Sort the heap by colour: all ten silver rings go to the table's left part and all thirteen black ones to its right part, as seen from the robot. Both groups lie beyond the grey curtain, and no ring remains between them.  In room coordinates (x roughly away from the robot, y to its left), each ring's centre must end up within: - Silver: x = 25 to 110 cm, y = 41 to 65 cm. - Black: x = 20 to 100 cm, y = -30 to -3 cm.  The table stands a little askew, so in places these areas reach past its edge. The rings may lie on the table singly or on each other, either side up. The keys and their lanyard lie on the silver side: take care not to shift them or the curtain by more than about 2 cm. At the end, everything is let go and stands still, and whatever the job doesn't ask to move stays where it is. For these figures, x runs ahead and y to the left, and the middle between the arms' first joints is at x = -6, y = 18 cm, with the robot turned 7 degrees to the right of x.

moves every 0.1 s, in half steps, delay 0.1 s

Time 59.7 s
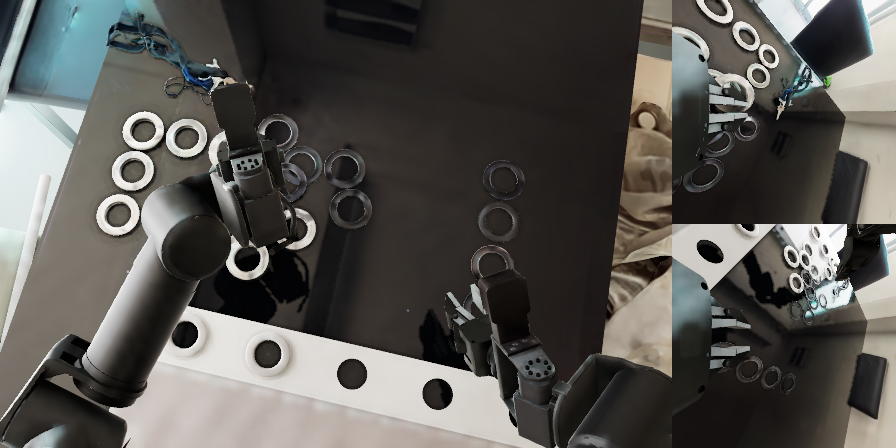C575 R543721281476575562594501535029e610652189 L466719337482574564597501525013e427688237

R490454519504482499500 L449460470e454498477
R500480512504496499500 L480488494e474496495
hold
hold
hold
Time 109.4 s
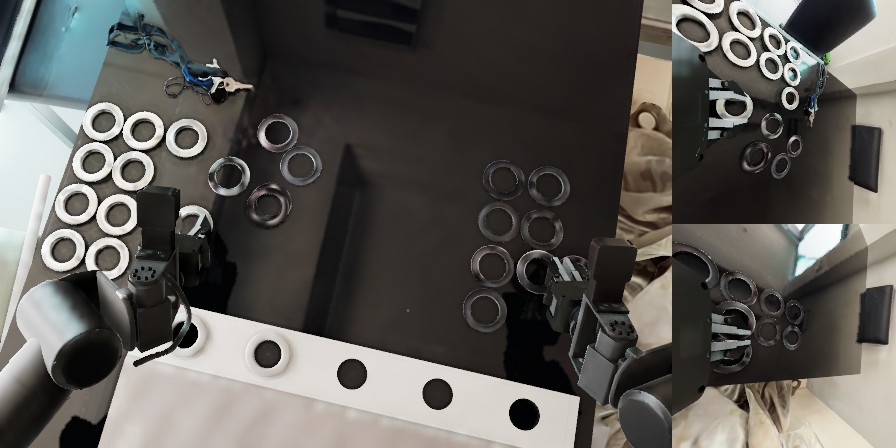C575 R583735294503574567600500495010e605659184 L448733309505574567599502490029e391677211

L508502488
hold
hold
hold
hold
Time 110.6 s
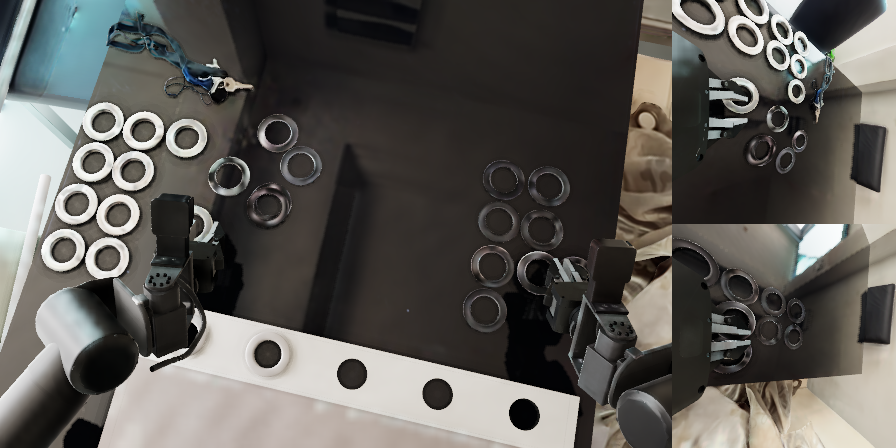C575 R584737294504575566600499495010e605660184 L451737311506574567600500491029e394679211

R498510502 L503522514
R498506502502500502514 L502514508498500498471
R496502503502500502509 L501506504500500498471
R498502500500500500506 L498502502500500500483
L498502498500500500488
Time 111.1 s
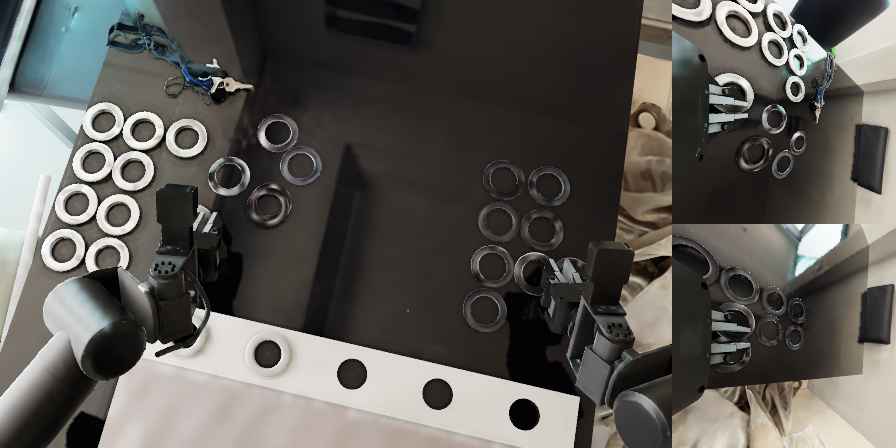C575 R583738294503574567600500495018e604660184 L451739314506574567600500491013e396680214

L498502498500500500488
L498502498498500500488
R498484500 L498486500
R500468500 L498468500
R482440510502490500512 L495440505502492500490
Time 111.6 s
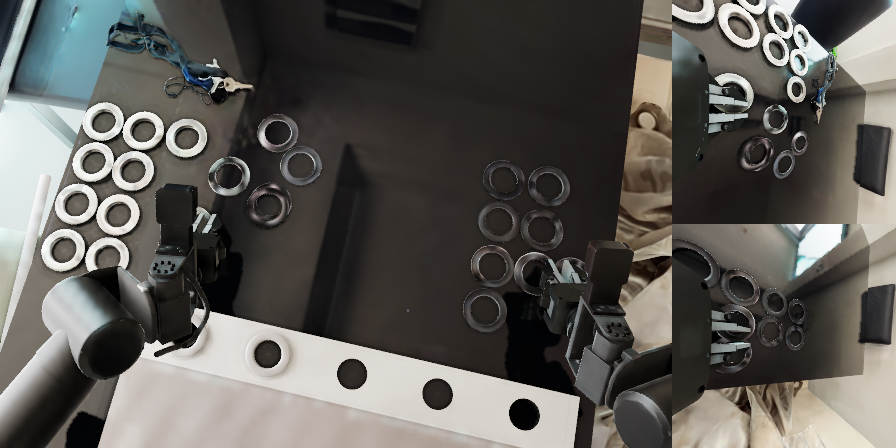C575 R583736294503575567600500495018e605660184 L451738313506575566600500491013e396680214

R460424514500482500512 L487422507502482502490
R434418528502472500508 L487420507502488500490
R419424535504466499500 L488426509
R409428535502464500500 L478428511
R407428534502464500500 L476428511
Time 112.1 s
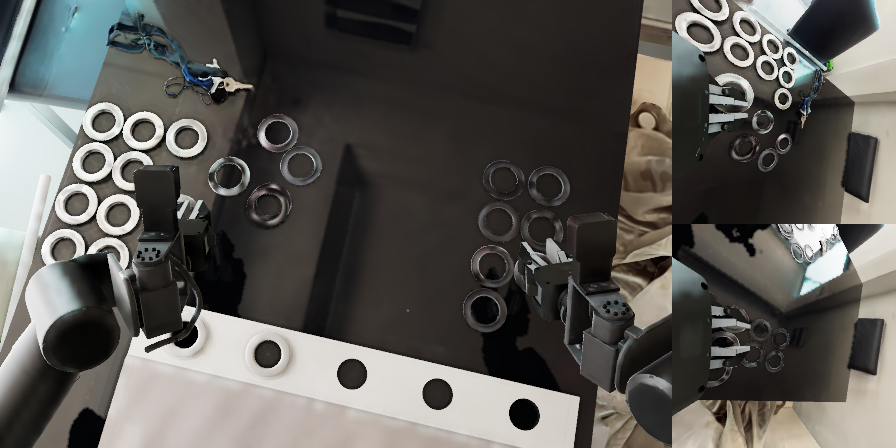C575 R568720298489575565599500517030e608656189 L449721314501575566600499499013e397680214

R444452524504480499500 L484456510
R482480512 L491482508
L496498501
L496498501
L496498501
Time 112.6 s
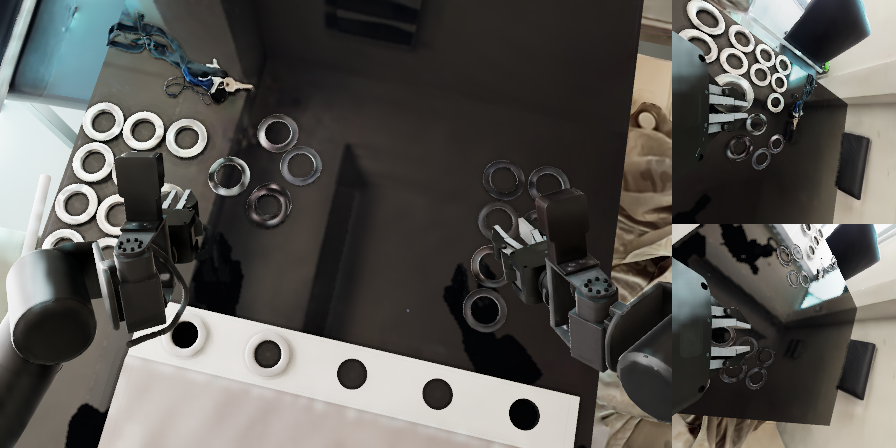C575 R559712302481574564596499528030e607656196 L447714315501575567600499499013e395680216

L496498501
L496498501
hold
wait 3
L496526503500498498490e499500494
L489586506e497498486
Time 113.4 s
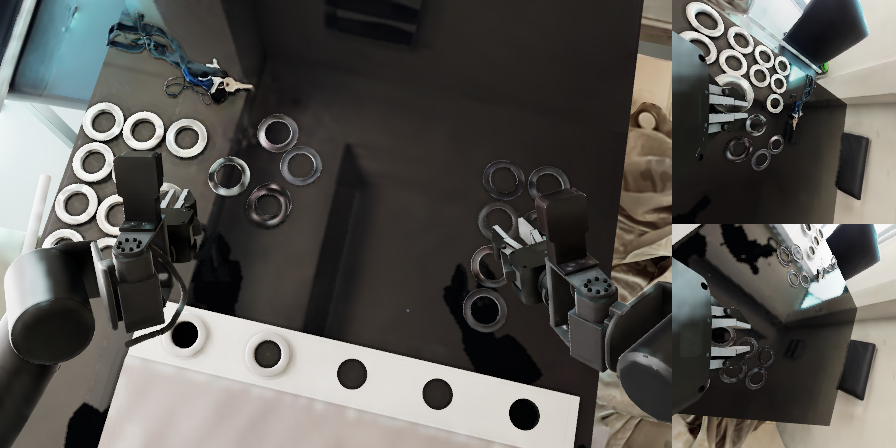C575 R559712302481574564596499529030e607656196 L446714315501574567600500499013e395679216

L484632499e496496480
L485616487496502503490e497498484
L493558487e498498492
L499516494
hold
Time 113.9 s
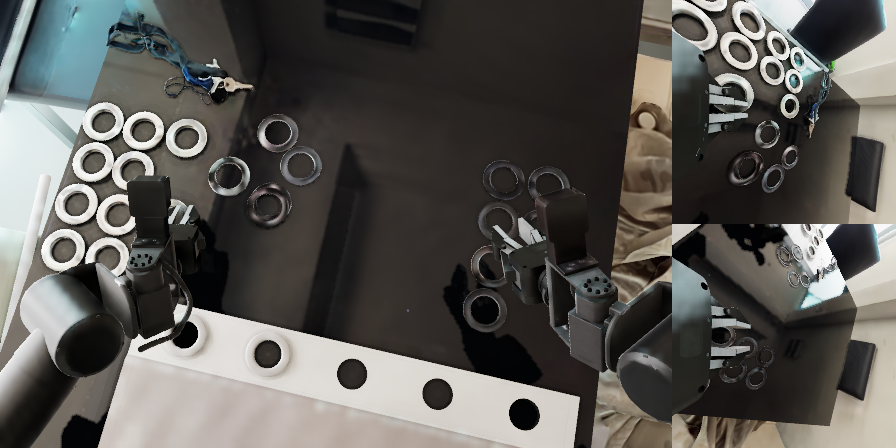C575 R559712302481574564596499529030e607657196 L443734315501574567600500499013e394679212

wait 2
R495506503498500502500e496506503
R476522513e483522516
R450544527497502507500e464542532
R417560535496500509500e444558546
R388566542497496507500e427566560
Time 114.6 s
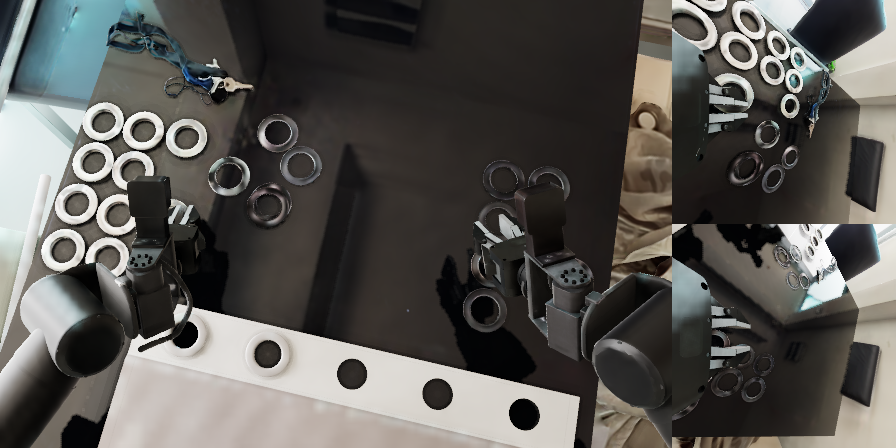C575 R551718306479575563596503528030e601662201 L443735315501574567600500499013e394679212

R356566542497492505500e410564570
R330562537497488505500e398556578
R317548532498484500500e390542578
R315530526502482498500e387530576
R324514518503480495500e393516567
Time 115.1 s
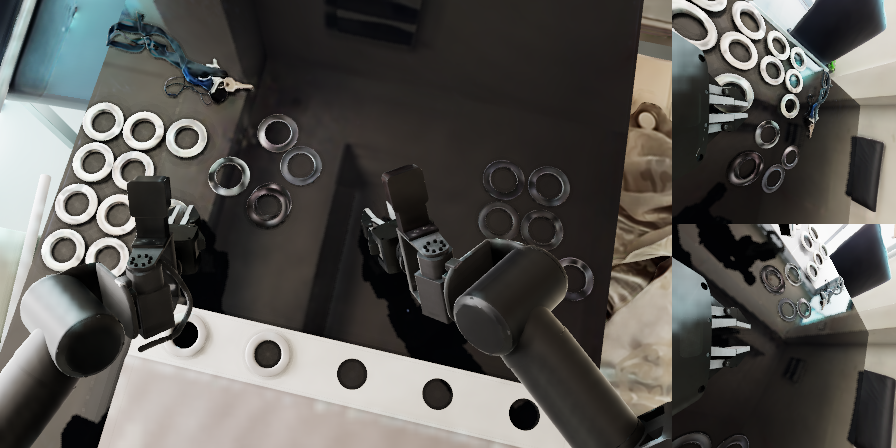C575 R511733315472575560593506537030e578676218 L443735315501574567600500499013e394679212

R351504510505482493500e407506556
R387498505505486493500e428498539
R435498503503490495500e458498523
R478500503e485498507
R500502502
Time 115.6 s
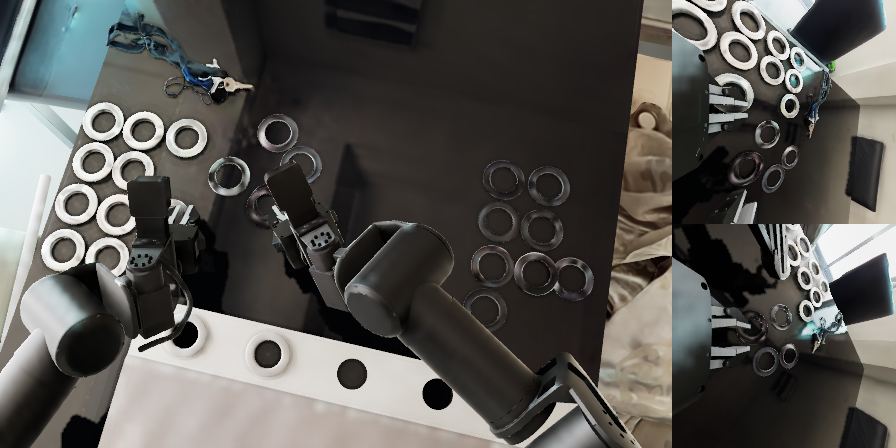C575 R481733317467574558587500549030e559678230 L443735315501574567600500499013e394679212

R504504501
R504504501
hold
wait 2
R489514525500502500494 L500510500
R477528548500502500494 L500522500
